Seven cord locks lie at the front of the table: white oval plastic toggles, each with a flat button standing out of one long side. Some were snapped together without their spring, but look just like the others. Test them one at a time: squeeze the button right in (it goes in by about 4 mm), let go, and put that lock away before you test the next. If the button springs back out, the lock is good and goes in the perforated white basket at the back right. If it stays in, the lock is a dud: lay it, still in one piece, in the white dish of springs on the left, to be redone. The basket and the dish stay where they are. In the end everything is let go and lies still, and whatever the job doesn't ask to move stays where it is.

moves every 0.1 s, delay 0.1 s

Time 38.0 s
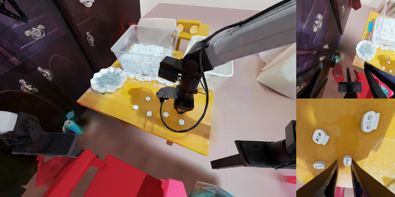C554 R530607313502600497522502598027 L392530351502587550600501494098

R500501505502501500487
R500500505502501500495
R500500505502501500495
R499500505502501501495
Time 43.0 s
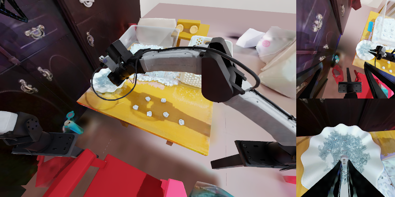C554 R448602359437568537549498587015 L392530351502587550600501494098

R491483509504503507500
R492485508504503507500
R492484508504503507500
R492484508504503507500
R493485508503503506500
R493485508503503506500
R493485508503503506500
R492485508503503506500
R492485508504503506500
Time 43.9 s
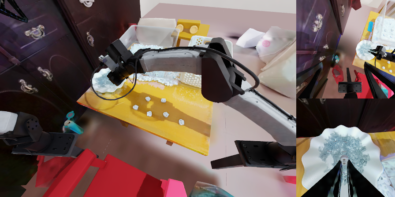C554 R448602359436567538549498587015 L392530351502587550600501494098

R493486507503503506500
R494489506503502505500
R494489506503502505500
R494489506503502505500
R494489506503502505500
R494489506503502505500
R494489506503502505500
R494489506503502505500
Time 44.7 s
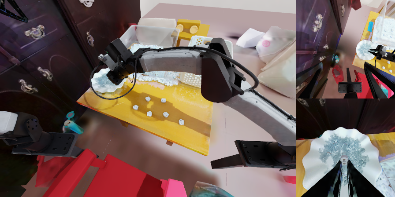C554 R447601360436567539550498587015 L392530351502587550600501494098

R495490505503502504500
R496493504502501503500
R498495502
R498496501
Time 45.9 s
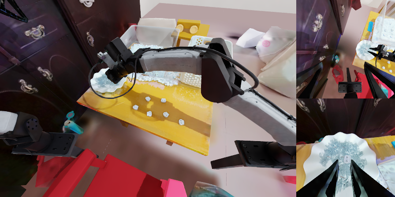C554 R446598361434563541551498586029 L392530351502587550600501494098

R502487498499500499500
R504475495499500498500
R515462482495501492500
R526452469491501486500
R534450461489501484519
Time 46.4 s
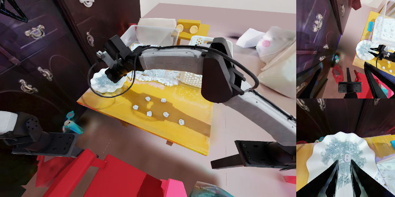C554 R447597359438567539552498586029 L392530351502587550600501494098

R536446459490501485519
R538453462491501485510
R541470463490501484500
R544484462489501482500
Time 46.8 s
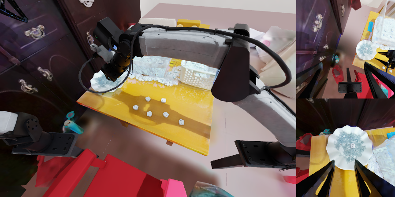C554 R454586348447578533551499586047 L392530351502587550600501494098

R543490464489501482500
R543491462489502481500
R544492461488502481500
R540489465490501484500
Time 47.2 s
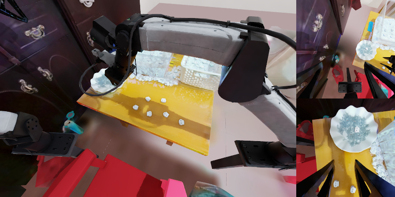C554 R463587338462589524551499586047 L392530351502587550600501494098

R540492466490501483500
R541494465489501483500
R537495468490501484500
R533499471491501485500
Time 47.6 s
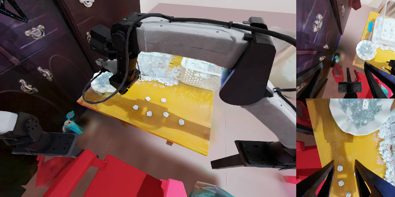C554 R472590328477596515552499585047 L392530351502587550600501494098

R530502475491501486500
R526505479491501488500
R524507482492501488500
R520507486493501490500
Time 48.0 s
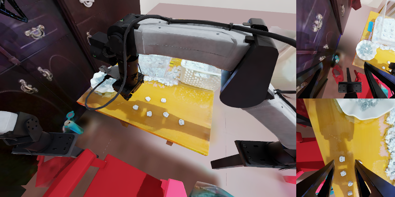C554 R477592323486599510553498585047 L392530351502587550600501494098

R517510488494500491500
R515512489494500492500
R514513490495500492500
R514515490495500492500
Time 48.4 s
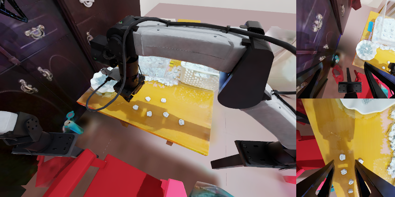C554 R478593322489599509553498585047 L392530351502587550600501494098

R515517490495500491500
R515517490494500491500
R515516490494500491500
R515513491495500492500
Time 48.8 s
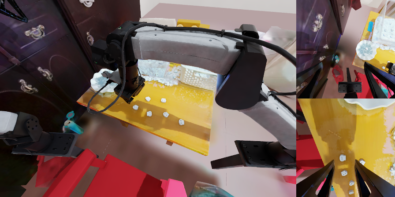C554 R479596321492599507553498585047 L392530351502587550600501494098

R513505492496500494500
R512501492496500495500
R512501492496499495500
R512501492496499495500
R512501492496499495500
R512501492496499495500
R512501492496499495500
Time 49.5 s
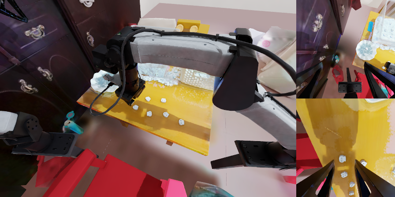C554 R479598321494600506553498585047 L392530351502587550600501494098

R511501493497500495500
R509500495498500496500
R506500497
R504500498
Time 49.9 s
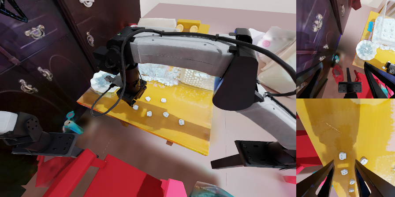C554 R481599319497600504553498585047 L392530351502587550600501494098

R503499499
R503499499
R503499499
R503499499
R503499499
R502498499
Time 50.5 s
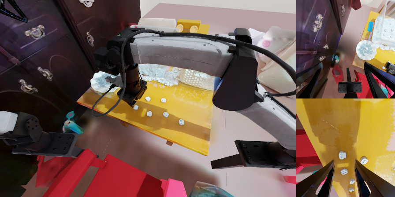C554 R482599319498600503553498585047 L392530351502587550600501494098

R501497500
R500496500
R500496500
R500496500
R500496500
R500496500
R500496500
R500499499
R500502498
R499503497500499501500
R497501498
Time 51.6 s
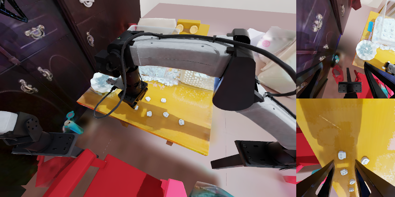C554 R483602318501600502553498585047 L392530351502587550600501494098

R493497499501498504500
R493495500502499504500
R493494501502499505500
R494496502502499504500
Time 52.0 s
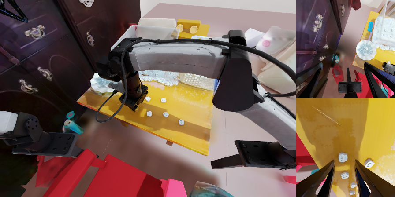C554 R483605317502600501552498585047 L392530351502587550600501494098

R495493503502499504500
R492490504503499505500
R494493503502499505500
R495493503502499504500
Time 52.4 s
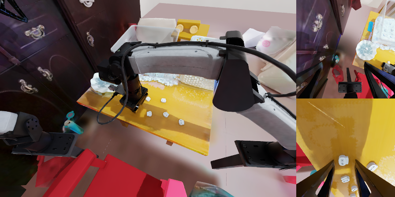C554 R483607317502600501552498585047 L392530351502587550600501494098

R500500500500500500500
hold
hold
hold
R500499500500500500462
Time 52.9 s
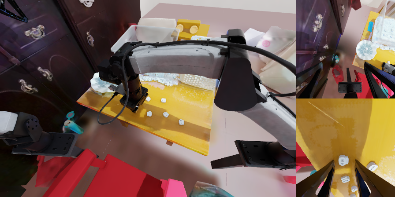C554 R483607317501600502552498585047 L392530351502587550600501494098

R499500500500500500462
R500501500500500500479
R500501500500500500495
R500501500500500500495
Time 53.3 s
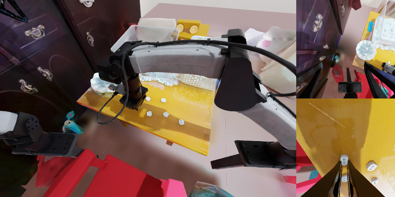C554 R483607317501600502552498585015 L392530351502587550600501494098

R500501500500500500495
R500501500500500500504
hold
R500502500500500500518
R500501500500500500518
R500502500500500500512
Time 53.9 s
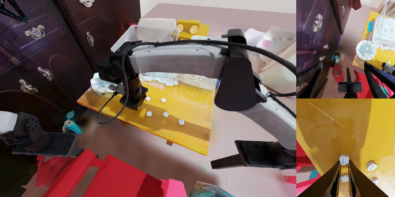C554 R483607317501600502552498585026 L392530351502587550600501494098

hold
hold
hold
hold
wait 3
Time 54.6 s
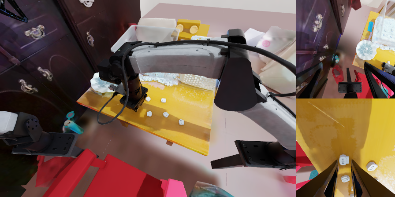C554 R483607317502600502552498585032 L392530351502587550600501494098

hold
hold
hold
R500499500500500500478
R500499500500500500478
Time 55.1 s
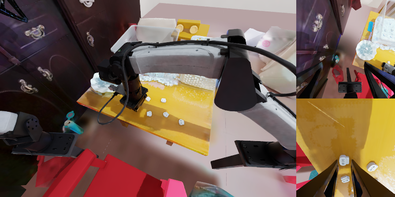C554 R483608317501600501552498585027 L392530351502587550600501494098

R500499500500500500487
R500499500500500500495
R500499500500500500495
R500499500500500500495
R504487503500500500505
R508475505
R521458513501499503500
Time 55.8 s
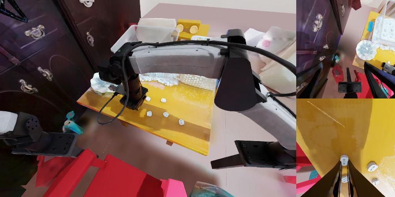C554 R484607317502600501552498585015 L392530351502587550600501494098

R531442520502498505500
R543432530504497508500
R527441528505498510500
R530448528505497510500
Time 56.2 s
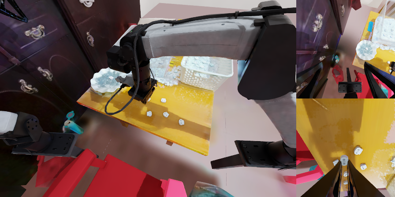C554 R494596321502600500552499585015 L392530351502587550600501494098

R527463524504495508500
R533469521503495506500
R532465524503495507500
R522468521504496507500
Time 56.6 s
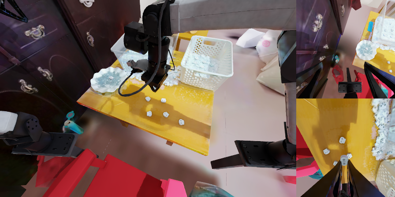C554 R504587328497600502551499586015 L392530351502587550600501494098

R523469520504496508500
R526472518504496507500
R532471519503496507500
R524472518504496507500
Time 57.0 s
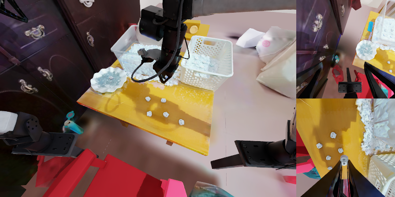C554 R513581333494600504549500587015 L392530351502587550600501494098

R526473520504496507500
R528476518504495507500
R533476520503495507500
R527477517504496506500
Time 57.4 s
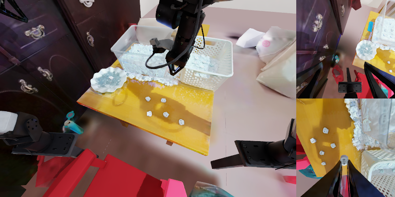C554 R523577339490599505548501588015 L392530351502587550600501494098

R527478519504496507500
R529481517504495506500
R533482519504495507500
R527482517504496506500
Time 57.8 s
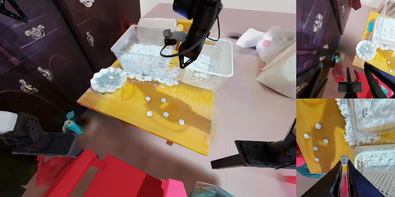C554 R533574346487599505547502588015 L392530351502587550600501494098

R527484518505496507500
R528487518505494507500
R533490520505494507500
R527489517505495506500
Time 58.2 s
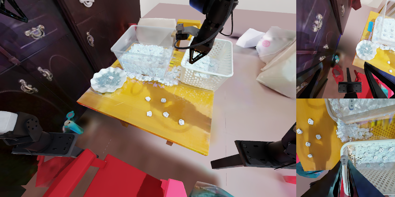C554 R543573352483598506546502589015 L392530351502587550600501494098

R525494517505495506500
R525499517506495507500
R528504519506494508500
R524500517506496507500
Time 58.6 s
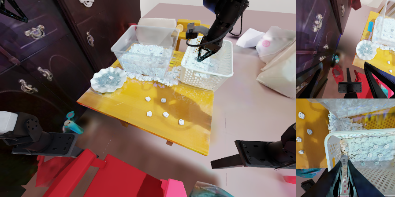C554 R553576357480598506545504589015 L392530351502587550600501494098

R518504517507495507500
R514512515507495507500
R515522515506494507500
R513515514506496506500
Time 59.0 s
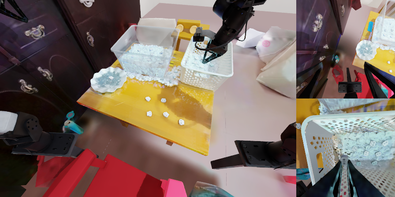C554 R561582361476597507543504590015 L392530351502587550600501494098

R509516515507497506500
R503520512506496506500
R501523509505496506500
R500521509504497505500
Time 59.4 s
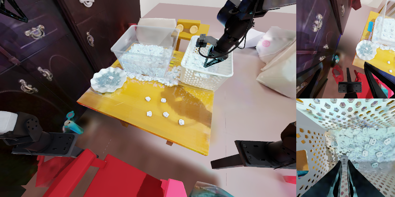C554 R565589363473596510542502591015 L392530351502587550600501494098

R501514510504498504500
R500512509503499504500
R500510506503499503500
R500511504502499503500
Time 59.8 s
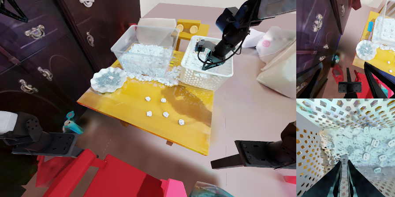C554 R565594364471595512540501591015 L392530351502587550600501494098

R500511503
R500511504
R501511504
R501511503
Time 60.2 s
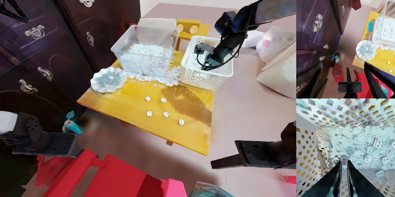C554 R565597365470595512540500592015 L392530351502587550600501494098

R501507502
R500504502
R500502502
R500501502
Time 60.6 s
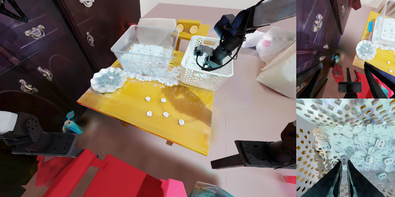C554 R565599365470595513540500592015 L392530351502587550600501494098

hold
hold
hold
hold
hold
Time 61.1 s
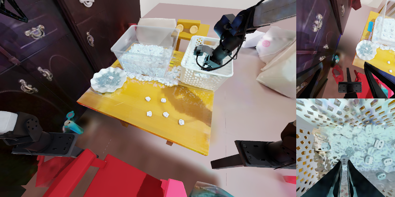C554 R565599365470594513540500592015 L392530351502587550600501494098

hold
hold
hold
R500501499500500500515
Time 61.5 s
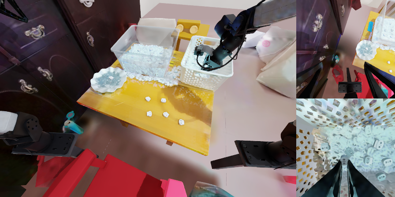C554 R565599366468594513540500592015 L392530351502587550600501494098

R501501499500500500515
R501500500500500500510
hold
hold
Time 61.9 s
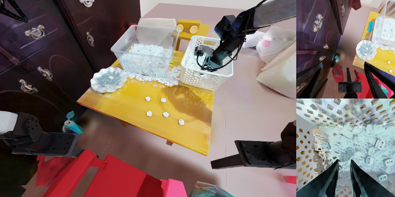C554 R565600365468594513539501592029 L392530351502587550600501494098

hold
R499486500
R499473499500500499500
R493453496500497496500
R487434492501495494500
R478427482501494492519
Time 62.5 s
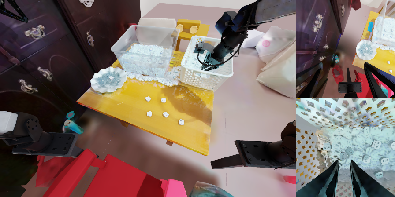C554 R564594366469594512539501592029 L392530351502587550600501494098

R470428469500493490519
R470443462498495489510
R474458461497497489500
R479469463497499490500
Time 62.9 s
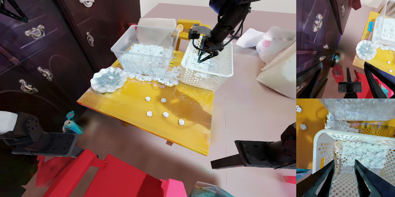C554 R552576361473596510528498596047 L392530351502587550600501494098

R490476474498501492500
R487478476500502493500
R481481476501501493500
R474482472502500493500
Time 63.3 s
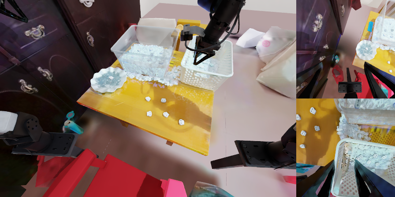C554 R545573352480598505525500597047 L392530351502587550600501494098

R479483478502500495500
R481489480502501494500
R481495480501501494500
R475499477501500493500
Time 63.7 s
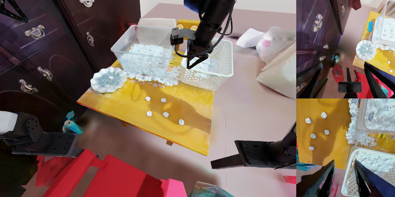C554 R536571344484599504520499598047 L392530351502587550600501494098

R479500481501500494500
R480506483501500494500
R480510484501501493500
R476514482501500493500
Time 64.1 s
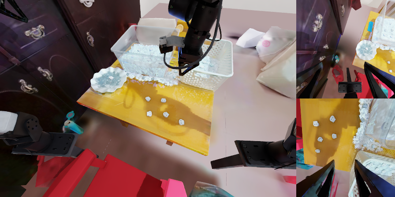C554 R527573337488599502516500599047 L392530351502587550600501494098

R480510486502500494500
R481514487502499495500
R482517491503500496500
R479524490503499495500
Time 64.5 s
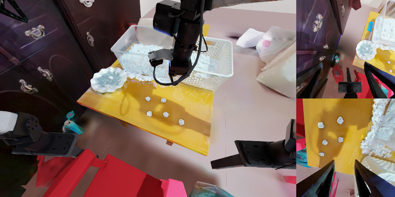C554 R520579330494600499512501599047 L392530351502587550600501494098

R484520492502500496500
R488522493502499496500
R493521497502500496500
R494523498502500496500
